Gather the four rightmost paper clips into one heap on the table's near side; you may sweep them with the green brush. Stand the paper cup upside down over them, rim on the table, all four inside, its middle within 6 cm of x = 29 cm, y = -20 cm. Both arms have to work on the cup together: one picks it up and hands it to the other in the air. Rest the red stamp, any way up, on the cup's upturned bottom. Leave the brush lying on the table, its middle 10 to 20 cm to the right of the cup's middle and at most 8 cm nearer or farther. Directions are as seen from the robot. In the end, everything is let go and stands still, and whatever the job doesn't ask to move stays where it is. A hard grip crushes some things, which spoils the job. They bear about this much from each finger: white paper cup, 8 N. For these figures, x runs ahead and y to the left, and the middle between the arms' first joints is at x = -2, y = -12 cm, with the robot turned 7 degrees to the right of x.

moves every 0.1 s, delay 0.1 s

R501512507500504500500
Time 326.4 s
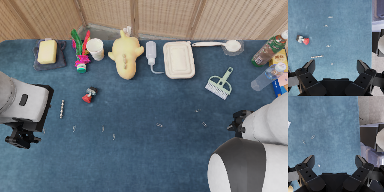C569 R559636266501600498487498401085e545550150 L435635281501600499489500401085e420550163

R503524513500509500500
R505547525500516500500
R507567533499522500500
R508581538498525501500
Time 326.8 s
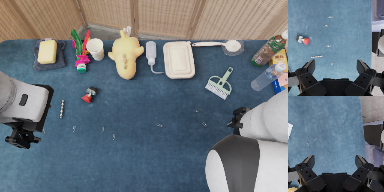C569 R560641270501600501479501402085e545548155 L435635281501600499489500401085e420550163

R508588541498527502500
R508589543498528502500
R508588544498529502500
R507586545498529502500
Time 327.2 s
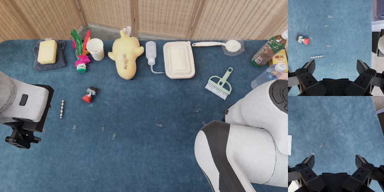C569 R563663281501600501455502411085e547543178 L435635281501600499489500401085e420550163

R507584547498529502500
R507578545498526502500
R507574541498523501500
R506562530498515500460
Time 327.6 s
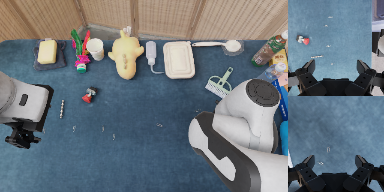C569 R564685291500600501433501426085e552544204 L435635281501600499489500401085e420550163

R505551521499509500460
R504534513499504500460
R504520508500502499460
R504509506500502499465
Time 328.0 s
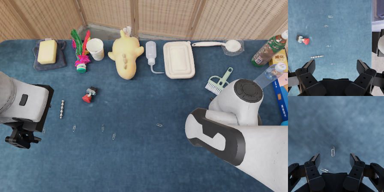C569 R565698297499600500426499432058e555550220 L435635281501600499489500401085e420550163

R504504505500501499476
R504503504500501499485
R504504502500501499494
R503505501
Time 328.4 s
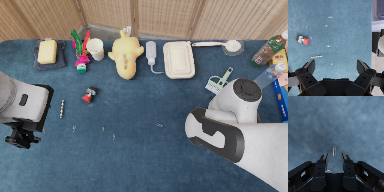C569 R565699298499600500426500433028e556551222 L435635281501600499489500401085e420550163

R502505500
R501504501
R500503501
hold
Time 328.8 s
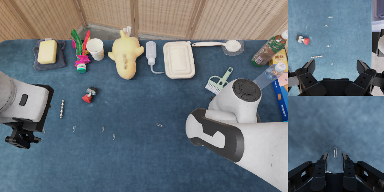C569 R566700298500600500425500433028e556551223 L435635281501600499489500401085e420550163

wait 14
R500504499
R500509499
R500513498
R499518498
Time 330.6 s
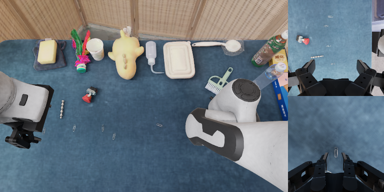C569 R566701298500600500426500433028e556552224 L435635281501600499489500401085e420550163

R499518497
R500515497
R500511498
R501508499
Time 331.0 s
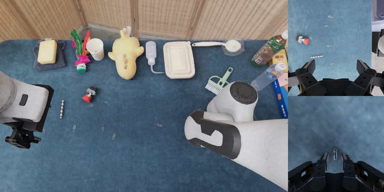C569 R565704298500600500426500433028e557553226 L435635281501600499489500401085e420550163

R500506500
R500506500
R500507500
R500508500
R500509500
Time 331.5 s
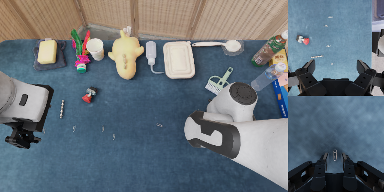C569 R565705298500600500426500433028e557554227 L435635281501600499489500401085e420550163

R500510500
R500510500
R500510500
R500508500
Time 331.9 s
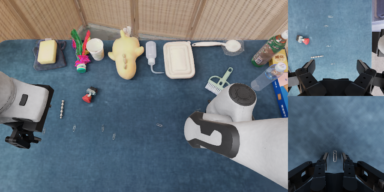C569 R565706297500600500426500433028e557554227 L435635281501600499489500401085e420550163

R500507501
R500506501
R500506501
R500506501
R500506501
R500506501
R500506501
R500504501
R500502501
R500502501500500500472
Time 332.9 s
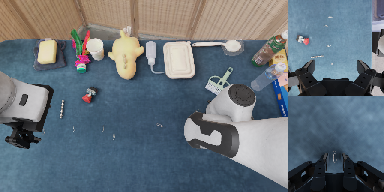C569 R565707297500600500426500433028e557554228 L435635281501600499489500401085e420550163

R500502501500500500472
R501502502500500500476
R502503501500500500485
R502503501500500500493
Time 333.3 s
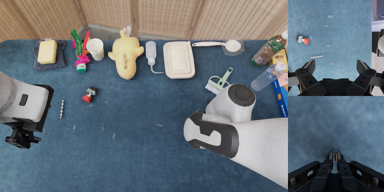C569 R565706297500600500426500433007e557554228 L435635281501600499489500401085e420550163

R501503501500500500493
R500503501499500500493
R500503501
R500503501
R499503500
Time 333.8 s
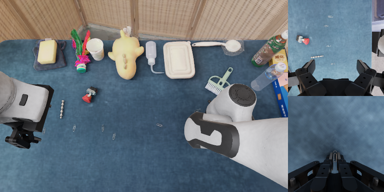C569 R566706298500600500425500433007e557554228 L435635281501600499489500401085e420550163

R499503500
R491490496499498500493
R483477492499496500493
R460477481499489500493
R440477469499484500493
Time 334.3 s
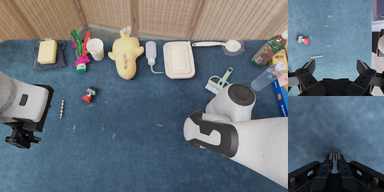C569 R564706298500600501426500432007e556554227 L435635281501600499489500401085e420550163

R426480457499480500493
R421483450499478500493
R423484449500478499493
R427485450501479499493
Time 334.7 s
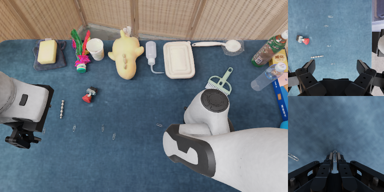C569 R542703290499600499441498419007e550551222 L435635281501600499489500401085e420550163

R430486453502480499493
R432487454502480499493
R439488458502482499493
R446489462502484499493
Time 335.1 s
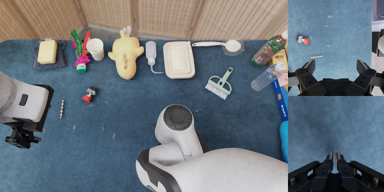C569 R519702278499600498460498408007e543548216 L435635281501600499489500401085e420550163

R464497472502489499493
R480505480502493499493
R496507488502497499493
R503508492
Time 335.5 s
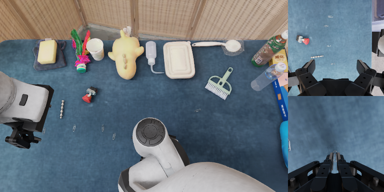C569 R505702271499600499472499404007e539548214 L435635281501600499489500401085e420550163

R505507495
R505505495
R503504496
R502503496
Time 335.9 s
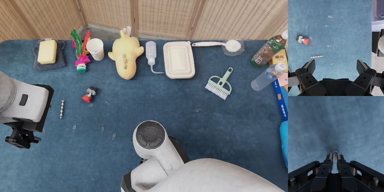C569 R506704270500600499473499404007e539549216 L435635281501600499489500401085e420550163

R501501496
R501500496
R502499496
R502498497
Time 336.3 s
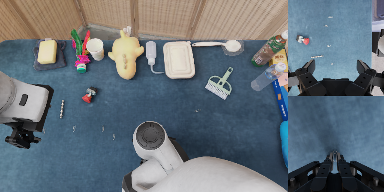C569 R506705270500600499472499404007e539549217 L435635281501600499489500401085e420550163

R502498497
R502498497
R502499496
R502498497
R502498498
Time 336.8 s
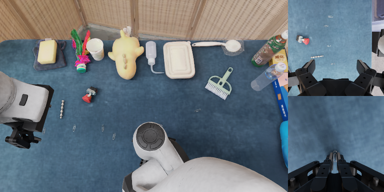C569 R506705269499600499472499404007e539549217 L435635281501600499489500401085e420550163

R502497499
R501497500
R501497500
R501498500
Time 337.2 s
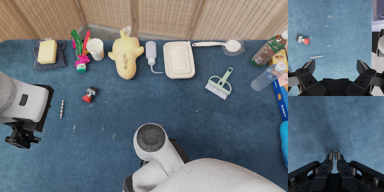C569 R506705269500600500472500404007e539549217 L435635281501600499489500401085e420550163

hold
hold
hold
hold
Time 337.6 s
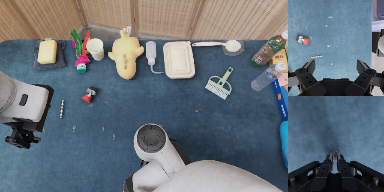C569 R506704269500600500472500404007e539548216 L435635281501600499489500401085e420550163

hold
R499500500500500500521
R499500500500500500521
R507488506500497500519
R516476513500495500510
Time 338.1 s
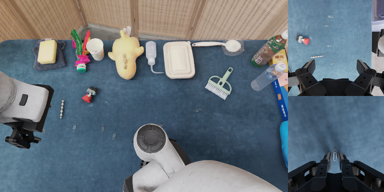C569 R506704269500600500472500404022e539548215 L435635281501600499489500401085e420550163

R536477529499489500500
R555483542499484499500
R567491552498481499500
R571499556498480500500
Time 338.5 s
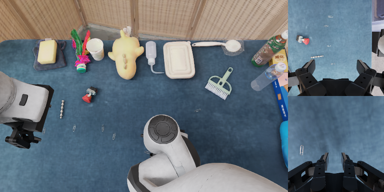C569 R516699277500600502482502402028e542547212 L435635281501600499489500401085e420550163

R571505558497479500500
R568509559496478500500
R566512559496477500500
R565514560496477501500
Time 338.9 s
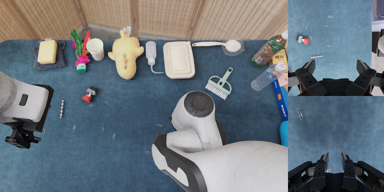C569 R538697293501600503501503400028e549548217 L435635281501600499489500401085e420550163

R559514557496478501500
R555515553496480501500
R538521540496485501500
R523528529496489501500
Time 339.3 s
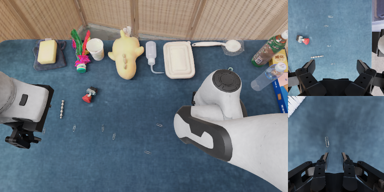C569 R556698307501600503519503402028e555553225 L435635281501600499489500401085e420550163

R510526517496493502500
R502521510496495502500
R500514508497496502500
R501508507498497501500
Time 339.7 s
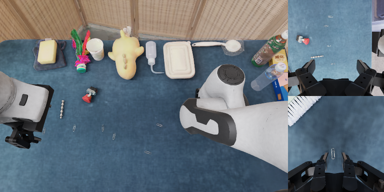C569 R560703311501600501525501403028e559557232 L435635281501600499489500401085e420550163

R502505507499497501500
R502505506499497501500
R501505505
R501505503
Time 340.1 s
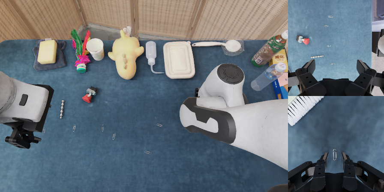C569 R560704313501600501527501404028e559558233 L435635281501600499489500401085e420550163

R500504501
R499502500
R499501500
R499500499
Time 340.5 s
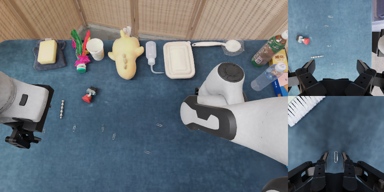C569 R560706313500600500528500404028e560559234 L435635281501600499489500401085e420550163

R499501499
R500502499
R500504499
R500505499
R500505499
R501503500
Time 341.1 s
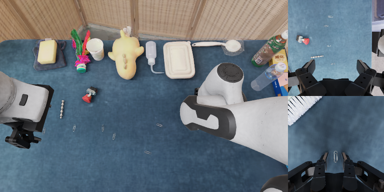C569 R560707313500600499528500404028e560560235 L435635281501600499489500401085e420550163

R501503501
R501503501
R501503501
R501503501
R501503501
R501503501
R501503501500501500472
R501503501500501500472
R501503500500501500476
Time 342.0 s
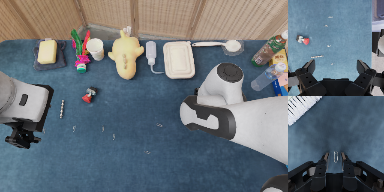C569 R560706313500600500528500404020e560560235 L435635281501600499489500401085e420550163

R501503498500501500485
R500503498500501500493
R500503498500501500493
R500503498500501500493
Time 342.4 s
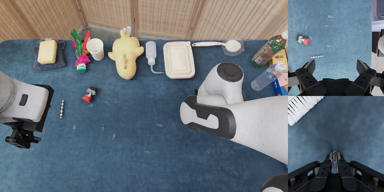C569 R560706314500600500528500404007e560559234 L435635281501600499489500401085e420550163

R500503498
R500503498
R500503498
R500503498
R493490492500500500493
R485478486500498500493
R465477469500495500493
R446476453500491500493
R433477439500489499493
R428479433501488499493
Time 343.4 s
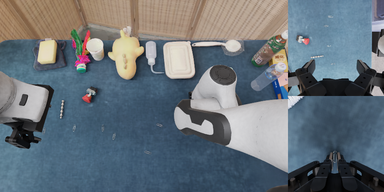C569 R548705306499600498535498407007e557557231 L435635281501600499489500401085e420550163

R428480432502489499493
R431481433503489499493
R435482434503490499493
R438483435504490499493
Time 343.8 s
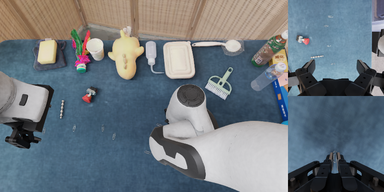C569 R528703291499600497547498412007e549552224 L435635281501600499489500401085e420550163

R444484440503491499493
R450485446503492499493
R467494460503495499493
R481502472504498499493
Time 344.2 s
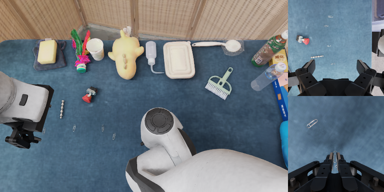C569 R509702275500600497557498418007e543548217 L435635281501600499489500401085e420550163

R495505484503500500493
R503505491
R505504495
R504503497
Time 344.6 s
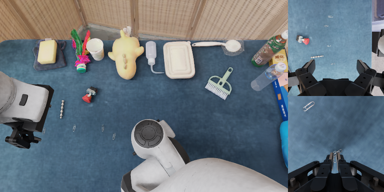C569 R505703270500600498559498419007e541548216 L435635281501600499489500401085e420550163

R503502496
R501502496
R501501496
R500500496
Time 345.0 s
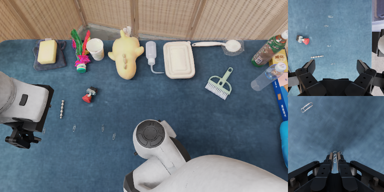C569 R506704270500600498559499419007e541549217 L435635281501600499489500401085e420550163

R500499496
R500498497
R501498497
R501497497
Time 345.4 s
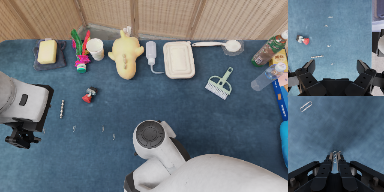C569 R506705270500600498559499419007e541549218 L435635281501600499489500401085e420550163

R501498497
R502498496
R502497497
R502497499
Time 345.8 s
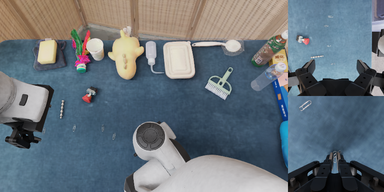C569 R506705269499600499558499418007e541549217 L435635281501600499489500401085e420550163

R502496500
R502496501
R501497500
R501499500
